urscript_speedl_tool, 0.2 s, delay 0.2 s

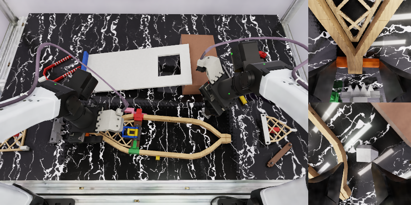R 194 652 315, -42 88 22, 67 14 73, 49. L -205 704 251, 23 97 -1, -7 0 -100, 71. Camera 724, 1 89 45, 100 -1 0

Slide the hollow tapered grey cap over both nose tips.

speedl(in_tool([0.008, 0.001, 0.014, 0.11, -0.32, -1.24]), a=5) # right
rq_move(109) # right
speedl(in_tool([0.000, 0.000, 0.000, 0.00, 0.00, 0.00]), a=5) # left
rq_move(92) # left
